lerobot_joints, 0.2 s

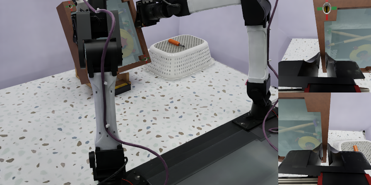R joints 24 101 83 -1 19 6, 511 -138 249, 95 6 -31, 6 -100 0, 18. L joints -28 99 80 0 -29 -8, 495 139 250, 96 6 -28, 5 -100 -2, 18. Camera -515 570 654, 71 -49 -51, -57 -82 0
{"right_j1.pos": 24.5, "right_j2.pos": 100.6, "right_j3.pos": 83.3, "right_j4.pos": -1.0, "right_j5.pos": 19.1, "right_j6.pos": 6.2, "right_grip.pos": 21, "left_j1.pos": -28.1, "left_j2.pos": 98.8, "left_j3.pos": 80.3, "left_j4.pos": 0.3, "left_j5.pos": -29.4, "left_j6.pos": -7.8, "left_grip.pos": 21}

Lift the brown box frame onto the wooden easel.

{"right_j1.pos": 24.6, "right_j2.pos": 100.6, "right_j3.pos": 82.8, "right_j4.pos": 6.9, "right_j5.pos": 19.2, "right_j6.pos": 4.4, "right_grip.pos": 0, "left_j1.pos": -27.8, "left_j2.pos": 98.3, "left_j3.pos": 79.9, "left_j4.pos": 6.0, "left_j5.pos": -30.3, "left_j6.pos": -5.9, "left_grip.pos": 0}
